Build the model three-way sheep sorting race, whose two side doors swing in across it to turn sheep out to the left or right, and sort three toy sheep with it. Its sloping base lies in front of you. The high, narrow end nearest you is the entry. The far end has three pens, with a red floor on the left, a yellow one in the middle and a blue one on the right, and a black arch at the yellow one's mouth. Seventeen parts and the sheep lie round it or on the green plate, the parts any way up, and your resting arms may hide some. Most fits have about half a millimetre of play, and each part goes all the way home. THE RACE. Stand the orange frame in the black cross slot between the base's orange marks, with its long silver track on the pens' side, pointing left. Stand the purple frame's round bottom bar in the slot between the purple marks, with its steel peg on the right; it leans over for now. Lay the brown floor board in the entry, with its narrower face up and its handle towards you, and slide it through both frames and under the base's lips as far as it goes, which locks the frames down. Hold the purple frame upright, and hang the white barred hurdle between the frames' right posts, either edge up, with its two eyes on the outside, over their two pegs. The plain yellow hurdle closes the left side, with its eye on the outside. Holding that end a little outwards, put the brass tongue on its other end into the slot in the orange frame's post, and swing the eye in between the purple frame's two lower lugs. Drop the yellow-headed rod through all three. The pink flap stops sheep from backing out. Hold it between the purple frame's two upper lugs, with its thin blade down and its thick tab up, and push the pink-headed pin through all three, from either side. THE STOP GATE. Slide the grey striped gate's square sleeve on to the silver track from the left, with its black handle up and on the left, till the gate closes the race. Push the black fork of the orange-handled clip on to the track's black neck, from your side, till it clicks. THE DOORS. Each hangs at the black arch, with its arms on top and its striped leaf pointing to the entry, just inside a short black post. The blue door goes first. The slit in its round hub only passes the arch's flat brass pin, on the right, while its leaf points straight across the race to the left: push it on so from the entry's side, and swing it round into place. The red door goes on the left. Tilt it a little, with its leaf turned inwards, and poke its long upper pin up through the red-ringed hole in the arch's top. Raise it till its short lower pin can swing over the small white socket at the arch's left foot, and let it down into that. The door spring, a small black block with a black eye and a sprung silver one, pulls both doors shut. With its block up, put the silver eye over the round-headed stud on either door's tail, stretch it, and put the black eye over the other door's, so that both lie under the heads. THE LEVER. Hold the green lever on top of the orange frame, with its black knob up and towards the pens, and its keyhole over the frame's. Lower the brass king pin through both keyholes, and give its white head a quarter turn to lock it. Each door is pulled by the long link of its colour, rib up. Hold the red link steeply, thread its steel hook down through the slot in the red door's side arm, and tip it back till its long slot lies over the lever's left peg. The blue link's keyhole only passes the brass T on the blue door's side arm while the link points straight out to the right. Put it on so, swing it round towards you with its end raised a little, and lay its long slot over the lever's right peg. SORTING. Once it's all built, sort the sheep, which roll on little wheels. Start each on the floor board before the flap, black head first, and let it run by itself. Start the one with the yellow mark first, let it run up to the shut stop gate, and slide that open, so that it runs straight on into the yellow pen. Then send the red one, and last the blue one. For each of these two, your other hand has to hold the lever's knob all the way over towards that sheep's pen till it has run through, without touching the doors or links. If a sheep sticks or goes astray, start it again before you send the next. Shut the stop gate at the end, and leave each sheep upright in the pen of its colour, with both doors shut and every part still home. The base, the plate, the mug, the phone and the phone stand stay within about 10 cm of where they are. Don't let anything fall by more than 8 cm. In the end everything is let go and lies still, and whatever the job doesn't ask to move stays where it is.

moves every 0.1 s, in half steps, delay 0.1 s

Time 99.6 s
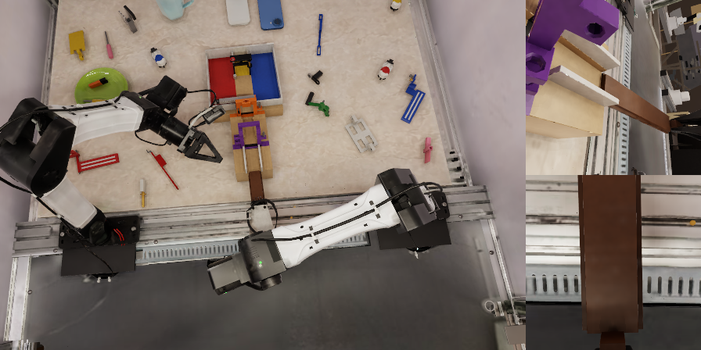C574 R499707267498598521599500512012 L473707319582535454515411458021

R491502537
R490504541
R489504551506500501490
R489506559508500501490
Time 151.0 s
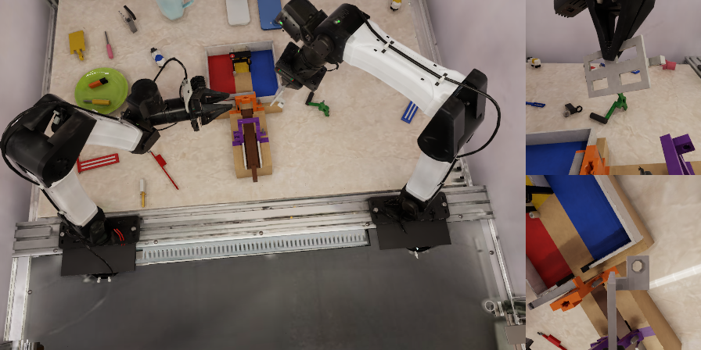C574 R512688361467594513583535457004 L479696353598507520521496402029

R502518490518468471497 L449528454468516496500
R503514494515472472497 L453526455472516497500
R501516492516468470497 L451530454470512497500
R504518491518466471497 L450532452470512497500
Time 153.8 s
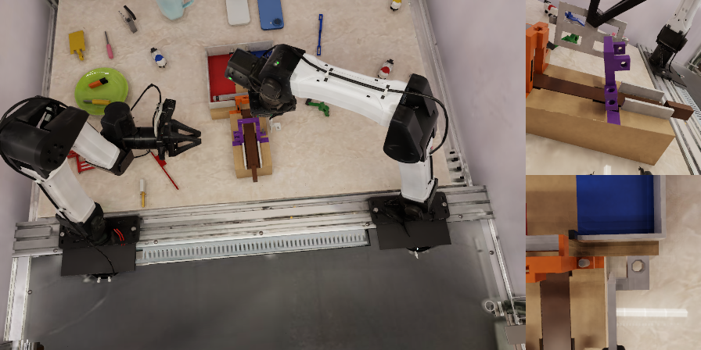C574 R503701352496597525599502511004 L460710336599512504510454412029

hold
R502504498
R505502497
R503502496
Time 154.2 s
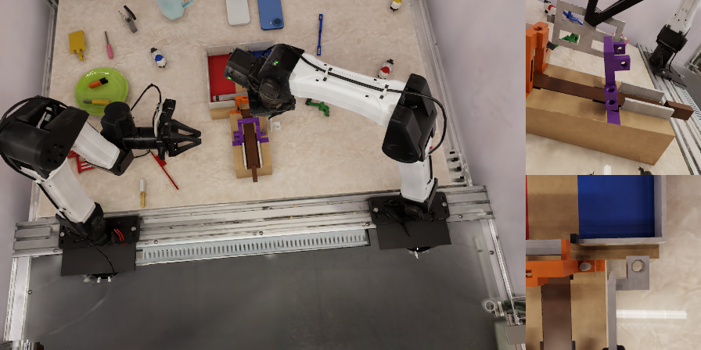C574 R503701353496597525599501511004 L460710336599512504510454412029

hold
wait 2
L529500509500496500506
L558500517498494502506
L557500521500492500500
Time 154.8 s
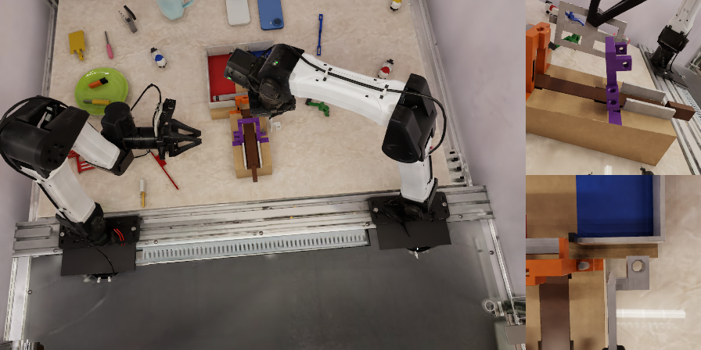C574 R503701352497597525599501511004 L462711335599513505510452413034

L565492522502494498500
L560488525505492497500
L547488523505494497500
L548488517505496497500
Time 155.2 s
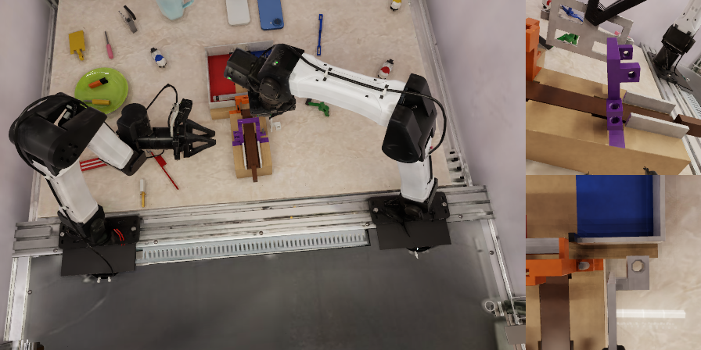C574 R503701352497597525599501511004 L470711336599514504511452413034

L543490518503494496500
L535490519503494496500
L538490517503496496500
L534488514
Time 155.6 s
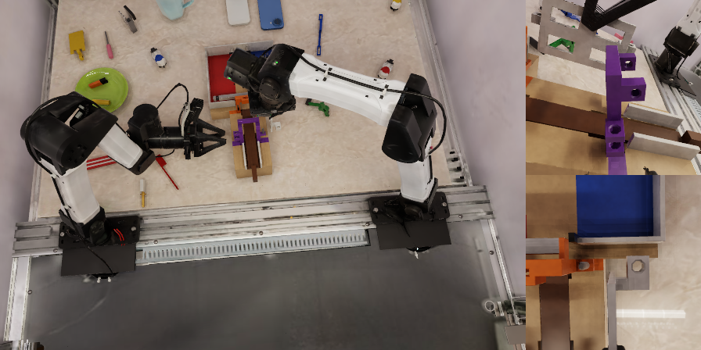C574 R503701352497597525599501511004 L476712336599514505511451413034

L532488516505496497500
L530490514505498497500
L526492513
L526492513
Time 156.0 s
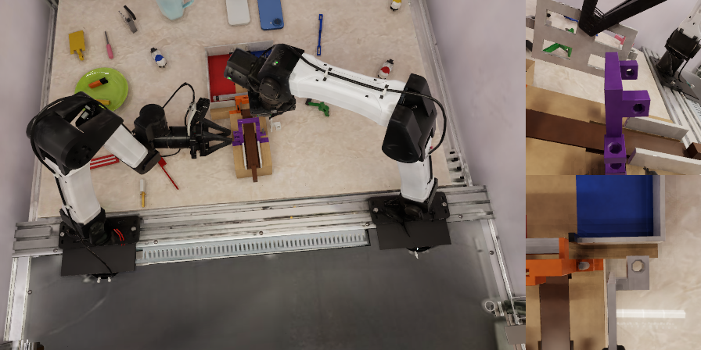C574 R503701352497597525599501511004 L480712337599514505511452413034

L526490511
L527490507
L523490508
L517492509
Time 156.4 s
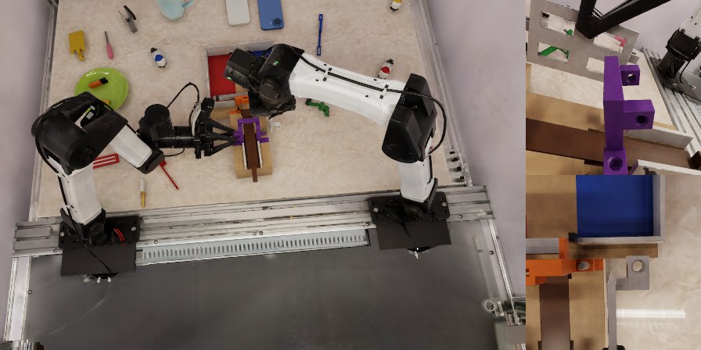C574 R503701352497597525599501511004 L483712337599514505511452413034

L512490512
L510490512
L510490512
L508490510
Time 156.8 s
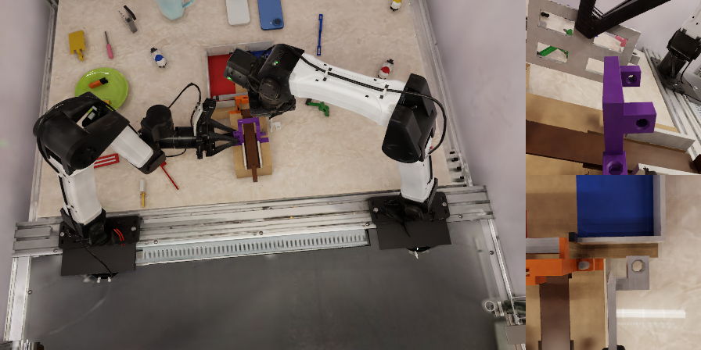C574 R503701352497597525599501511004 L483712337599513506511452413034

L507492507
L504494503
L502496500
hold
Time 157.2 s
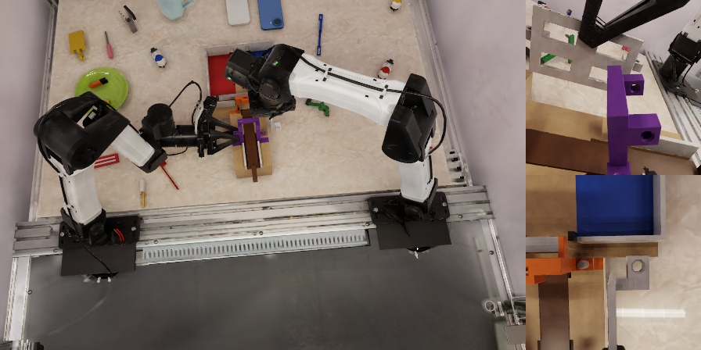C574 R503701352497597525599500511004 L484711338599513506512453413034

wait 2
L500498500502502500471
L500498500502502498471
L500498500502502500482
L500500500500500500493
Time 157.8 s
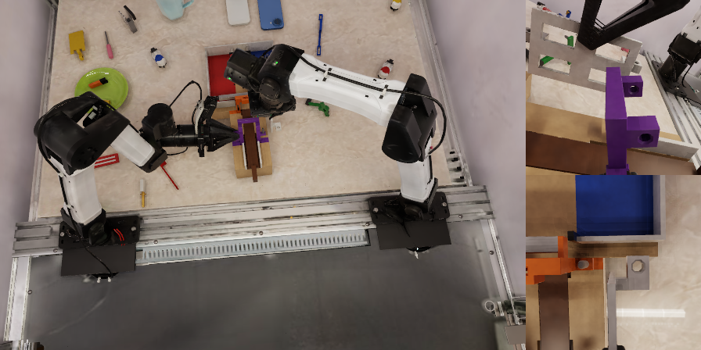C574 R503701352497597525599500511004 L484711338599512506511453412013

L500500500500500500493
L500500500500500500493
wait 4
R500498500 L500498498514500501490
R498498500 L500496498526500503490
R496498499 L501496494536500503490
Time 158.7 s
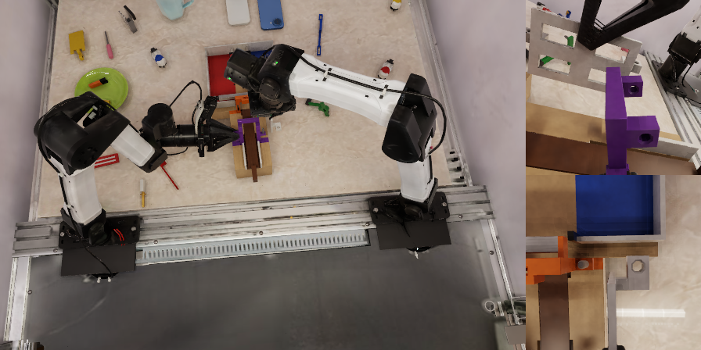C574 R503701352497597525599500511004 L484711338599512506511454412013

R496498501 L501494492540498503490
R496498501 L502494488542498504490
R496498501 L500494488544496506490
R494500501 L501496486540496505490
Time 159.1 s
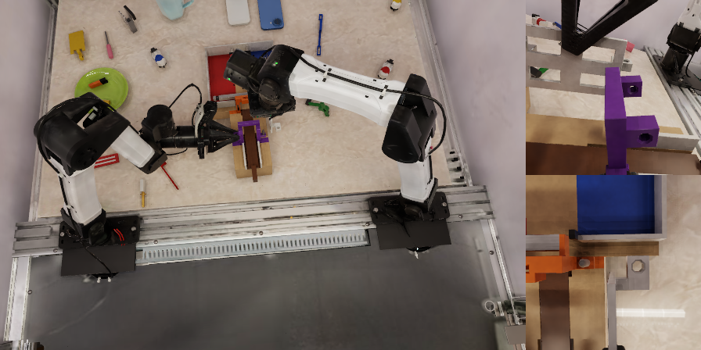C574 R503701352497597525599500512004 L484710337599512506510468406013

R491500502 L501496484538496505490
R489500502 L502496488526496505490
R489500502 L502498490518498503490
R487500504 L501498492509498504490
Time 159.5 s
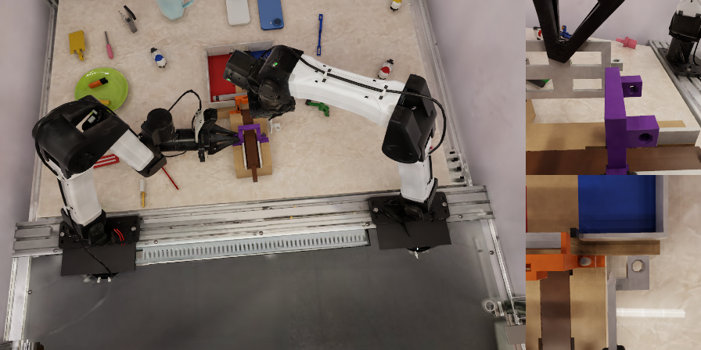C574 R503701351497597525599500512004 L484710335599512508510482402013

R485500503 L501498494508498503490
R481500505 L501498494506498503490
R479500504 L501498494506498503490
R477500504 L501498496
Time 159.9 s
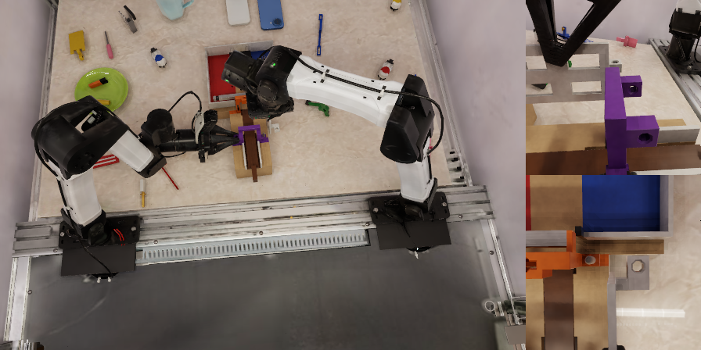C574 R502701351497597525599500513004 L484710335599513509511485402013

R477500504
R481502505
R485502505
R489500504
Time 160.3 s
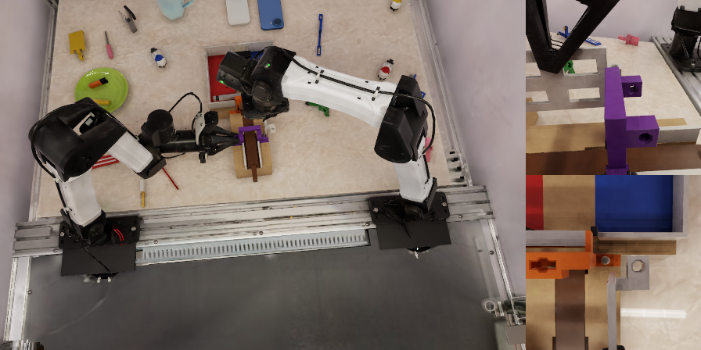C574 R499702351496597525599500513004 L484710335599514510512486402013

R489500504
R489498506
R487500506
R489500506
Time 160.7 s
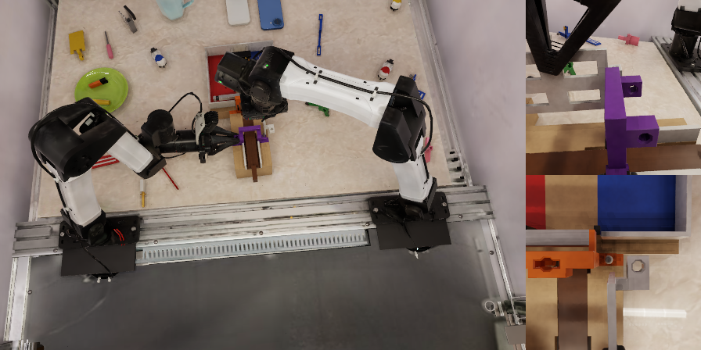C574 R499701351496597524599500513004 L484710335599514510512486402013

R491500506
R493500505
R493500505
R493500505
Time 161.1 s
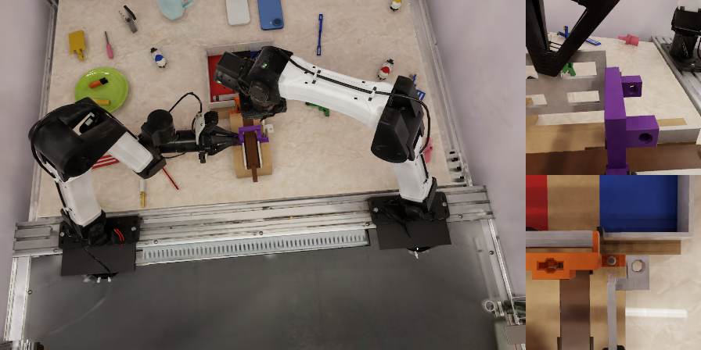C574 R498701351496597524599501513004 L484710335599514510512486402013

R495502503
hold
hold
hold
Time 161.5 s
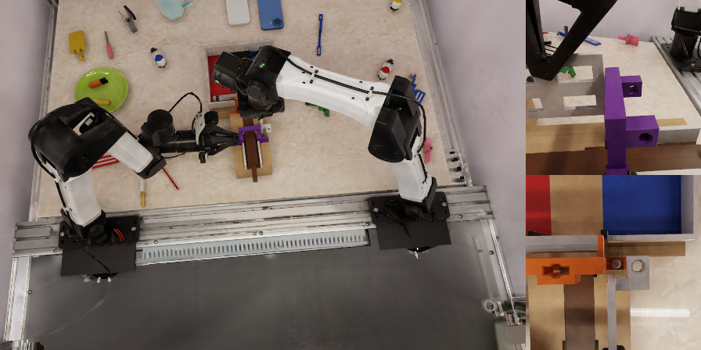C574 R497702351496597524599501511004 L484710335599514510512486402013

hold
hold
R500498502
R498498502
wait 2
R498502500
hold
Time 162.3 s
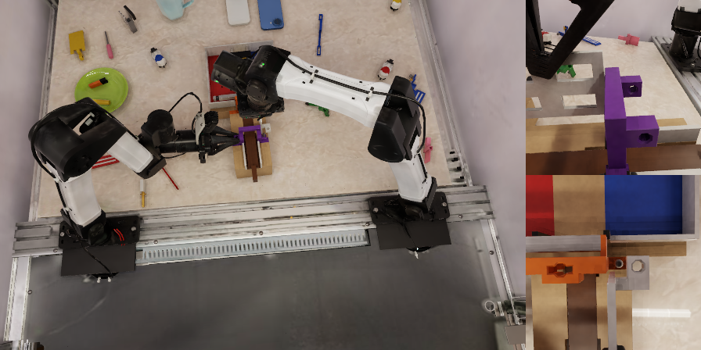C574 R497701351496597525599501511004 L484710335599514510512486402013

R496502499
R496500501
R494500501500502498497
R494500501
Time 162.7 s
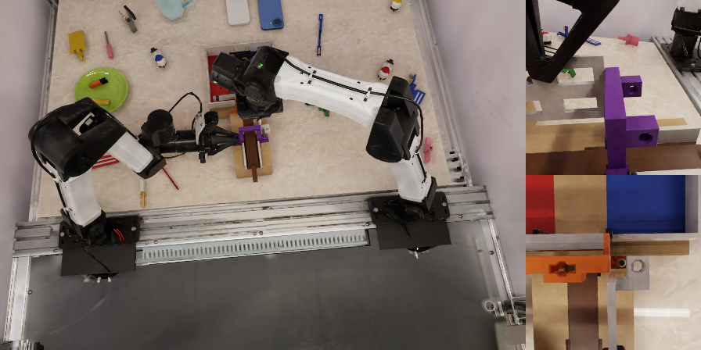C574 R496702351496597524599501512004 L484710335599514510512486402013

R496500501
R498500500
R498500500
R494498501
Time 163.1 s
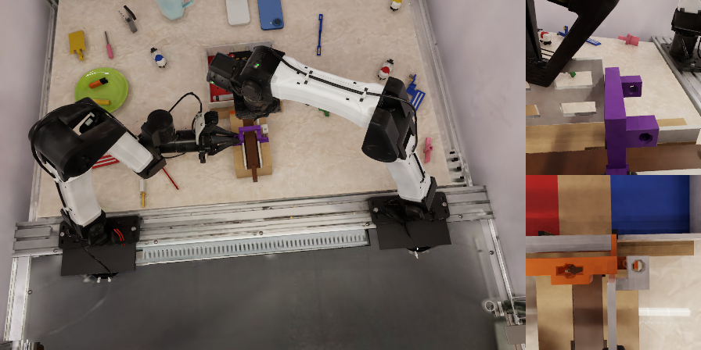C574 R495702351497597524599500511004 L484710335599514510512486402013

R494500501
R496500499
hold
hold
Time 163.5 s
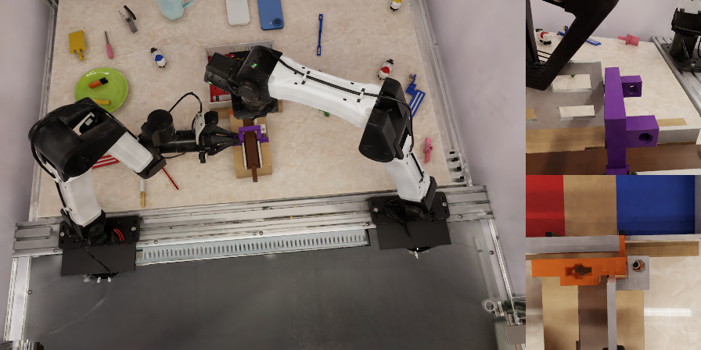C574 R494702351497597524599500511004 L484710335599514510512486402013

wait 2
R500500502
R500502502
hold
R500504500
R498504500
R498506500
R498508500
R498510500500500502497
R498512500
R500514500
R500516498
R502518498
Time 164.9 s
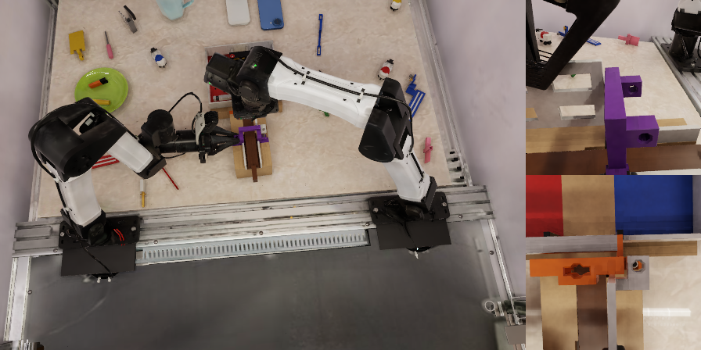C574 R494702351498597525599500511004 L484710335599514510512486402013

R502516498
R501518496
R500516498
R500516498
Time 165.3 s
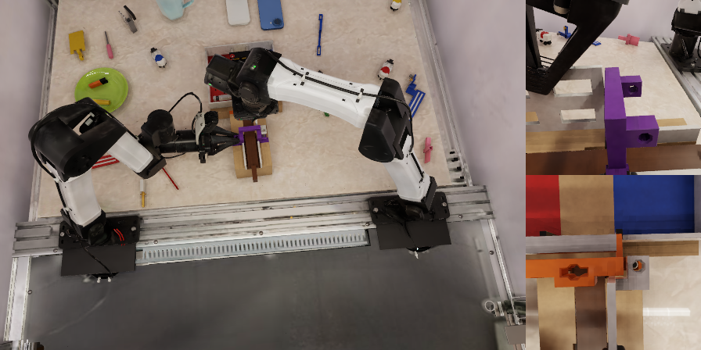C574 R494703351498597524599499511004 L484710335599514510512486402013

R501516496
R503514496
R503512496
R503510496
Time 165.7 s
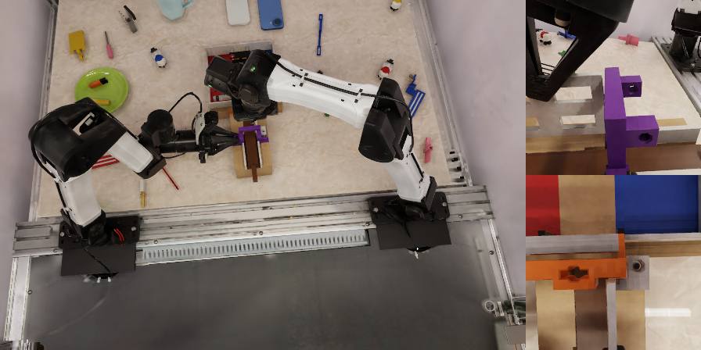C574 R494704351498597524599499511004 L484710335599514510512486402013

R505506497
R505506497
R502502498
R502496500
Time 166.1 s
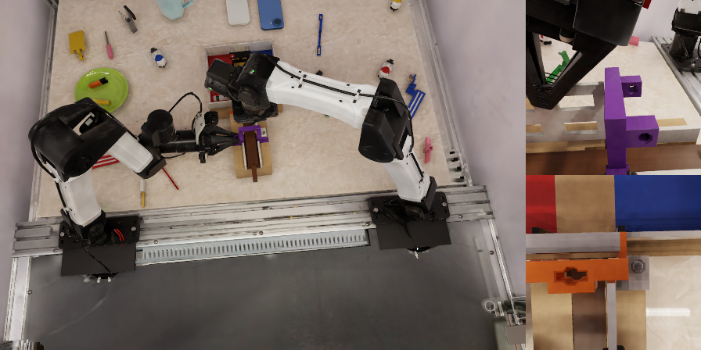C574 R494707351498597524599499511004 L484710335599514510512486402013

R502490500
R502490500
R502488500
R502488500
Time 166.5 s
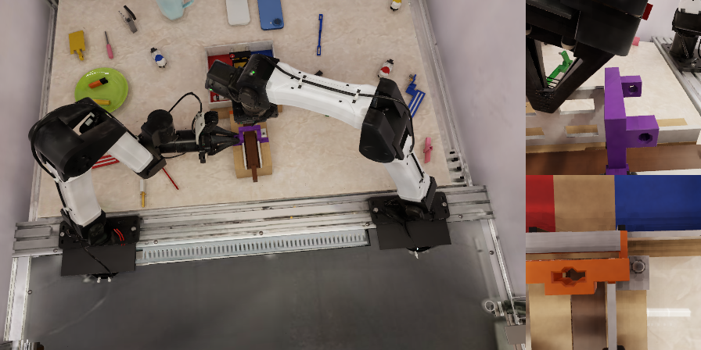C574 R494707351498597524599499511004 L484710335599514510512486402013

R502490500
R500492500
hold
hold
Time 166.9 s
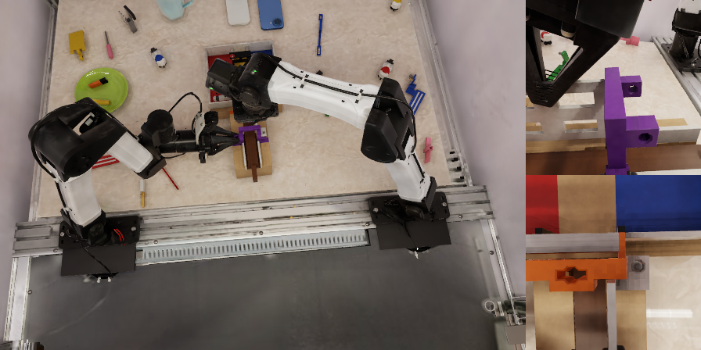C574 R494705351497597525599500511004 L484710335599514510512486402013

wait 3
R498504500
R498506498
R498508500
R498508500
R500510500
R500510498
R500512498
R500514498
R500516498
R500518498
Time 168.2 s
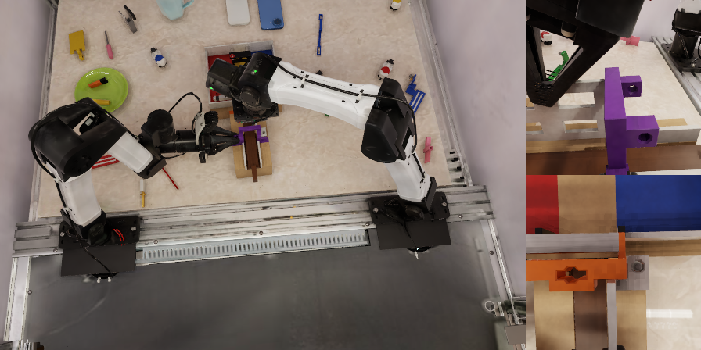C574 R494706351497597525599500511004 L484710335599514510512486402013

R501520496
R503520496
R503516496
R502510498
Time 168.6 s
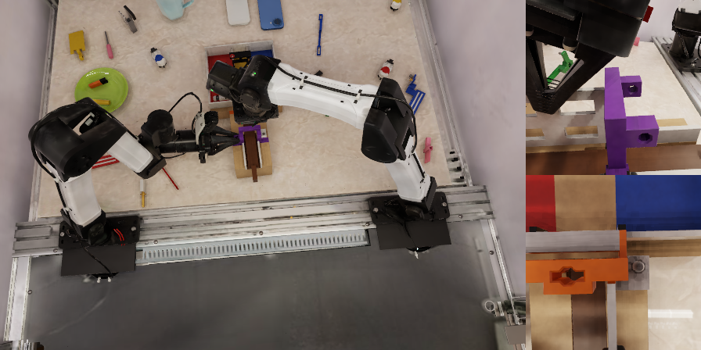C574 R494707350497597524599500511004 L484710335599514510512486402013

R500506500
R502506498
R502506498
R502504498
R502504500
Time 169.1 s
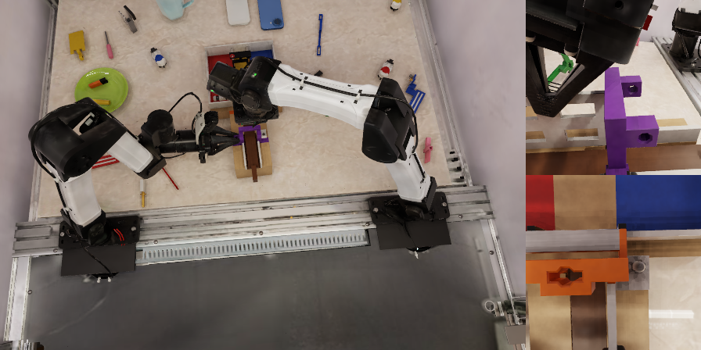C574 R494708350497597525599501511004 L484710335599514510512486402013

R502504500
R502504498
R500504498
R500504498
R500504500
hold
R502502502 L500500500500500500514
R502498502 L500500500500500500512
L500500500500500500511
hold
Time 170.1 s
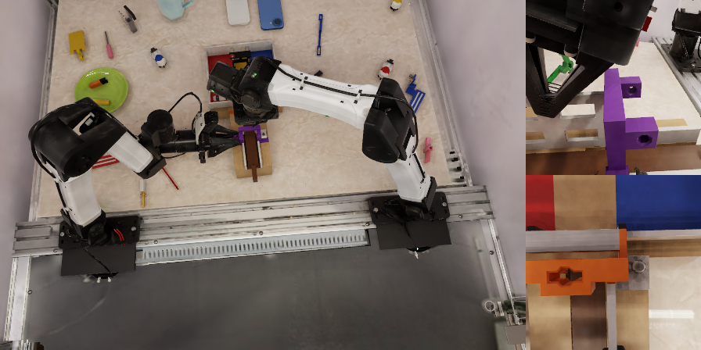C574 R494708350497597525599501511004 L484710335599513510512486402024

R500498500500500500514
R500498500500500500512
R500498500500500500510
hold
